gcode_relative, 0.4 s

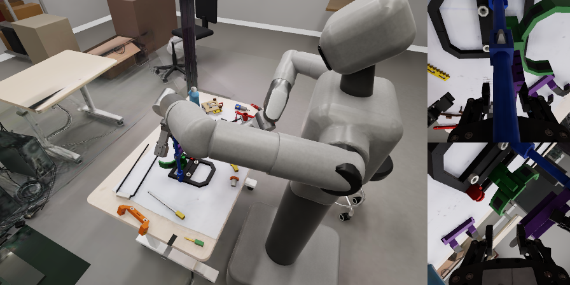R 420 -30 140, 75 33 -57, 20 71 68, 29. L 516 45 174, 1 -25 -97, 100 6 0, 35. Camera 95 614 844, 32 -65 -69, -90 -44 0

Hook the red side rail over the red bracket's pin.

T1 G91 G1 X-14.1 Y-55.8 Z-9.7 A-4.3 B5.8 C3.6 S29.4
T2 G91 G1 X0.0 Y7.5 Z27.9 A0.0 B0.0 C0.0 S35.3
